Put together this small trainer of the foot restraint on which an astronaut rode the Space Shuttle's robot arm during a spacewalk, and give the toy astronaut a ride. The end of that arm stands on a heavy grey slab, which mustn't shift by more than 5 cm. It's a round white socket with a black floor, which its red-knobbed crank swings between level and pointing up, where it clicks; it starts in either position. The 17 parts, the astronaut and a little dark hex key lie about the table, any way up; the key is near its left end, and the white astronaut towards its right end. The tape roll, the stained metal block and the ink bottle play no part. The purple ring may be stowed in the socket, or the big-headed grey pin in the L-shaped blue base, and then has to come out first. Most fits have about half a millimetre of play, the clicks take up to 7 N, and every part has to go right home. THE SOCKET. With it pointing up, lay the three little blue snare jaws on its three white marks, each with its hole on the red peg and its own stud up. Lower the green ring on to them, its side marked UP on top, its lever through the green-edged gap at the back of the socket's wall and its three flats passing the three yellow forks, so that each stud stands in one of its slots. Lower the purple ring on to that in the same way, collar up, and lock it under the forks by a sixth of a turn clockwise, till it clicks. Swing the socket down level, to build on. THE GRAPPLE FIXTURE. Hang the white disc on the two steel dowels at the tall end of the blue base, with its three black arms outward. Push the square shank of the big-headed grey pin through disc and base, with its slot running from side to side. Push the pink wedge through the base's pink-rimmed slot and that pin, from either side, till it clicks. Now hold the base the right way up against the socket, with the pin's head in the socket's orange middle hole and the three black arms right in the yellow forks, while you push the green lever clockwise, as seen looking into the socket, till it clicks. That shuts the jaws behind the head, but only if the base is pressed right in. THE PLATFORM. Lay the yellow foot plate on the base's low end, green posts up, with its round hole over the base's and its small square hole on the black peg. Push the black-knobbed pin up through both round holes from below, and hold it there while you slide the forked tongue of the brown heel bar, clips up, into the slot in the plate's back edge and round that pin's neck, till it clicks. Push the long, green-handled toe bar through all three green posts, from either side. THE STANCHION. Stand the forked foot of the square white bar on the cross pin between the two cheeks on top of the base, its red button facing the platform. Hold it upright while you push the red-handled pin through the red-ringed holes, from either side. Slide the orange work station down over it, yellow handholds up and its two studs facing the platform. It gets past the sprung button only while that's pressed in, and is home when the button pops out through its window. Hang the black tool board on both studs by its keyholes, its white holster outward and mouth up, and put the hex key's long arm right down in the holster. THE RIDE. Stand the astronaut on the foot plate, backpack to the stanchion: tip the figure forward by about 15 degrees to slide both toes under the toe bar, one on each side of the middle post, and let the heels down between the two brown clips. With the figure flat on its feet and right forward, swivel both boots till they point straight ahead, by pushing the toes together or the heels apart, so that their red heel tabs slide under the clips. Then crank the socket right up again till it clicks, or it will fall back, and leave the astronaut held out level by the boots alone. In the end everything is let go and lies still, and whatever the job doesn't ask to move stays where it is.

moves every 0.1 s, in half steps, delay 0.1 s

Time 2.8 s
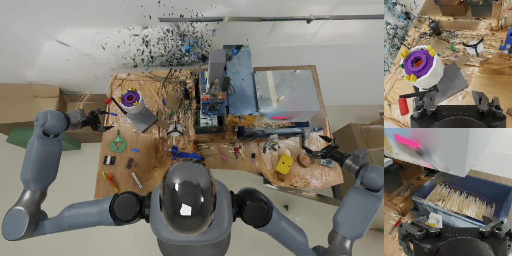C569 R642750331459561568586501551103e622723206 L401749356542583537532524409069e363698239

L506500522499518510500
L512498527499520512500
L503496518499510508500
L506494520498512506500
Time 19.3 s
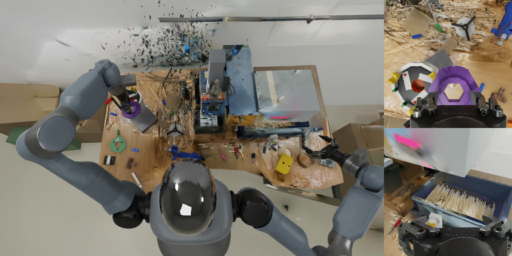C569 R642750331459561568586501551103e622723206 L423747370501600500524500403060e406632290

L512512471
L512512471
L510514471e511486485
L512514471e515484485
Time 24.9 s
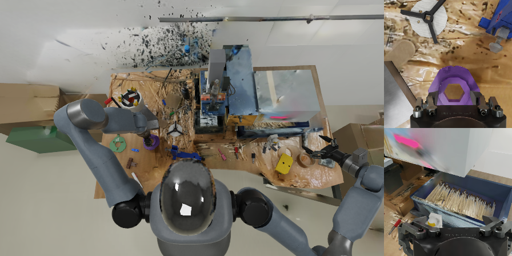C569 R642750331459561568586501551103e622723206 L439810346502600501522500402060e413652316

L504510500
L502512500
L504512500
L504512500
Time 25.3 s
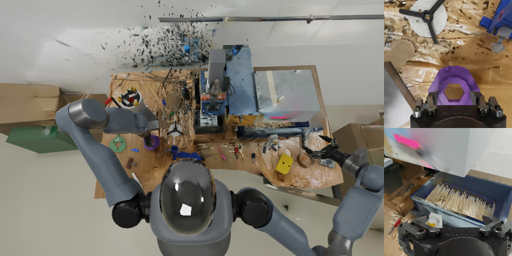C569 R642750331459561568586501551103e622723206 L439811346502600501522500402060e413653318

L504512500
L502512500
L502510500
L502508500
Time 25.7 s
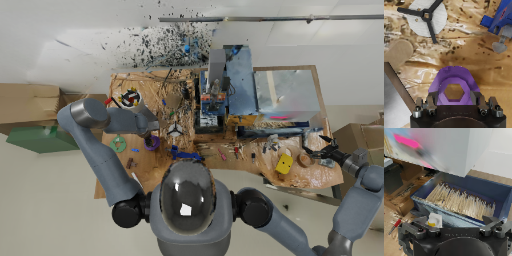C569 R642750331459561568586501551103e622723206 L439813346502600501522500402060e413654318

L504506500
L504504500
hold
hold
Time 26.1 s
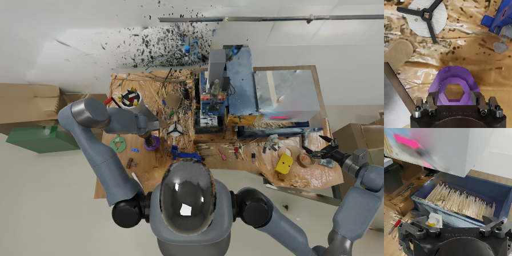C569 R642750331459561568586501551103e622723206 L439814346502600501522500402060e413655319

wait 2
L500504500
L500508498
L500510498
L500510500
L500506502
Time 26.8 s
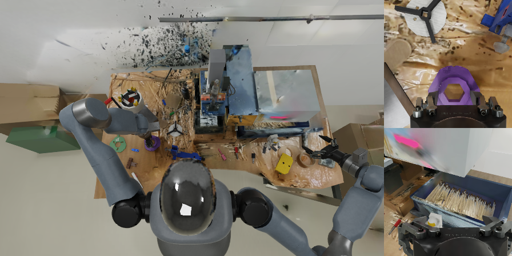C569 R642750331459561568586501551103e622723206 L439816346502600501522500402060e413656320

L500506500
L502508500
L502506500
L500506500
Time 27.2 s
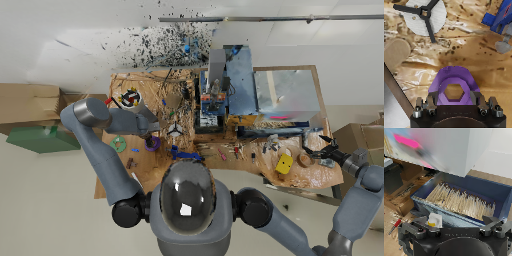C569 R642750331459561568586501551103e622723206 L439817346502600501522500402060e413657320

L500506500
L500506500
L500500500
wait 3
L500498500
L500496500
hold
hold
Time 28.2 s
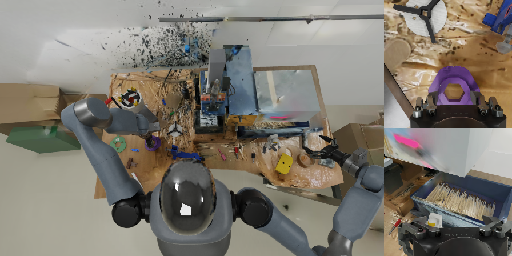C569 R642750331459561568586501551103e622723206 L439817346502600501522500402060e413658321

hold
hold
L500498498500500500514
L500500498500500500509
L498500500500500500507
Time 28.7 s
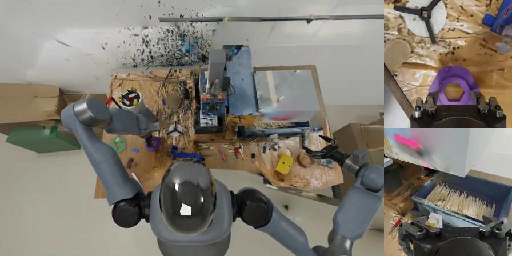C569 R642750331459561568586501551103e622723206 L440817346502600501522500402064e413657321

hold
hold
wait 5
L488464497500504496535
L475428492500508494535
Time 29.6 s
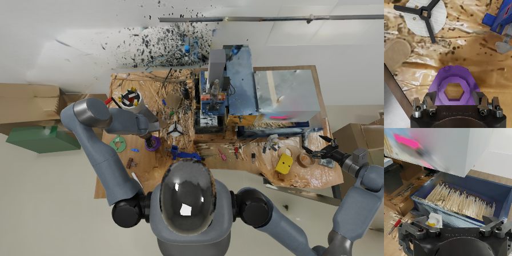C569 R642750331459561568586501551103e622723206 L439815345503600500520499402077e412656318

L472446496499508492526
L475482492499508492509
L469498490497506492500e464502479
L471494494499508492500e464502477
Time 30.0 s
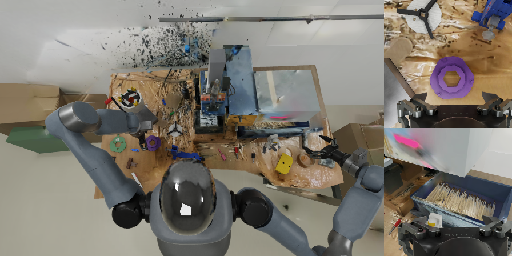C569 R642750331459561568586501551103e622723206 L434808344508600499515498401103e407650312

L472494496499508492500
L473494494499508492500
L480496500
L480496498500504496500
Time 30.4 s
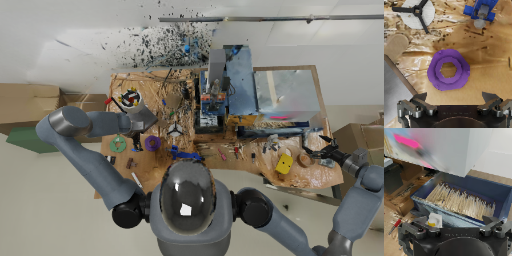C569 R642750331459561568586501551103e622723206 L428807343514599498509497400103e401650307

L478496496500508494500
L468496496499508492500
L470496496499508492500
L470496496499506492500
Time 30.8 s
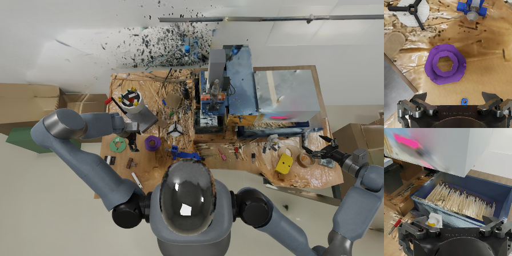C569 R642750331459561568586501551103e622723206 L423806341519598496502495400103e397651305

L472496496499508492500e470510478
L478496500500504496500
L480496500500504496500
L480494498500508494500
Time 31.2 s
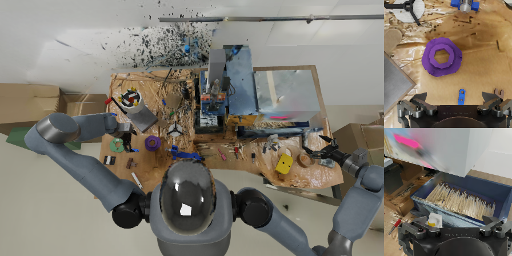C569 R642750331459561568586501551103e622723206 L418805340524597494497495400103e393653301

L472496496500506494500
L474496498502506494500
L476498498500506494500
L480496500500506494500
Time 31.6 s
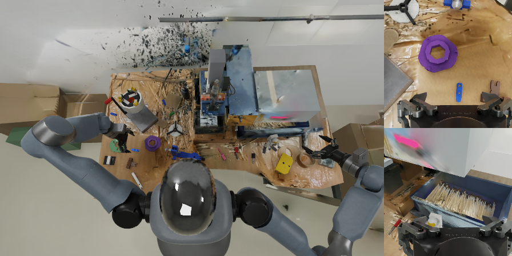C569 R642750331459561568586501551103e622723206 L414804339528596492491494401103e390654299

L482498499500504496500
L484500495500504496500
L488500497
L490504499500502498500
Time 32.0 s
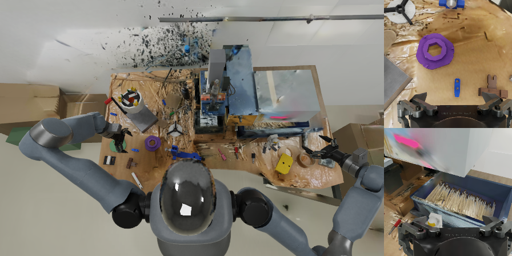C569 R642750331459561568586501551103e622723206 L411804339531595491488495401103e389655298

L494508498
L494510496500502498500
L498510496500504496500e488516497
L496510498
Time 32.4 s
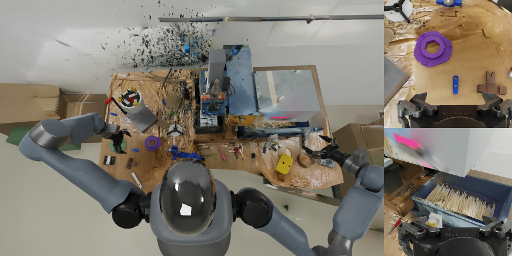C569 R642750331459561568586501551103e622723206 L409805338532594491486495401103e387657298

L496508498
L498508498500502498500
L498508498500504496500
L498510498
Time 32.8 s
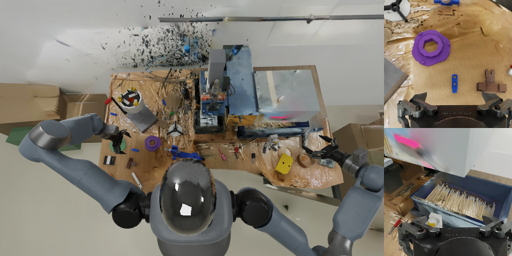C569 R642750331459561568586501551103e622723206 L408807337534594490484495401103e386659298

L496508498500502498500
L498508498
L496510498500502498500
L500508498
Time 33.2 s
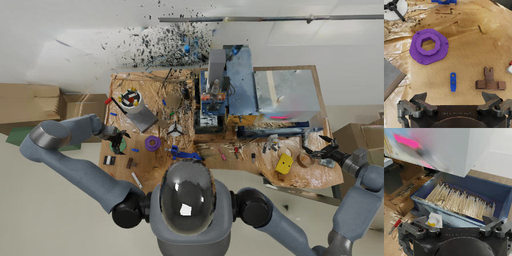C569 R642750331459561568586501551103e622723206 L407808337534593489483495402103e385660298

L500504500
Le494506496
Le494506496
hold
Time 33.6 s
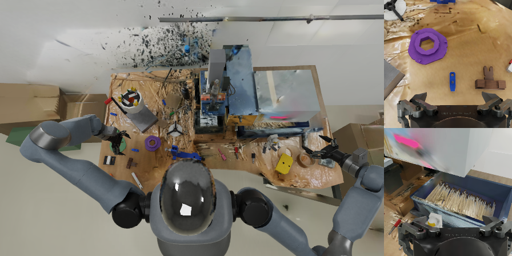C569 R642750331459561568586501551103e622723206 L407809336535593489482495402103e384661298

hold
hold
L500502500500500500460
L500502500500500500460
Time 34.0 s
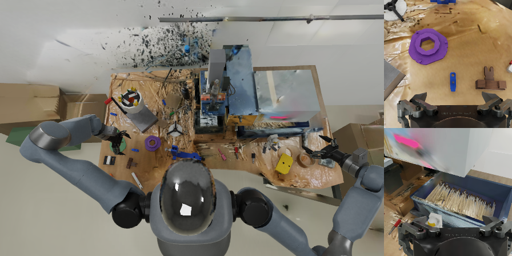C569 R642750331459561568586501551103e622723206 L407809337535593489482495402094e384661298

L500500498500500500460
L500500500500500500460
L500500500500500498465
L500500500500500498476
